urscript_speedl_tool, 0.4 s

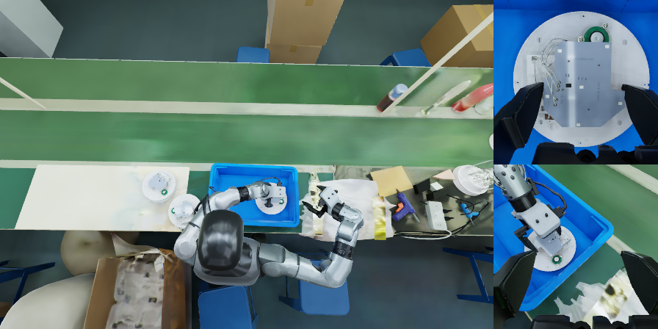R 269 813 161, -57 59 58, 72 2 69, 82. L 133 996 186, 41 91 -4, -6 -2 -100, 75. Camera 1041, 2 94 33, 100 -2 0

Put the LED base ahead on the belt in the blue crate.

speedl(in_tool([0.000, 0.000, 0.000, 0.00, 0.00, 0.00]), a=5) # right
rq_move(0) # right
speedl(in_tool([-0.001, 0.002, 0.000, 0.02, 0.00, 0.02]), a=5) # left
rq_move(0) # left
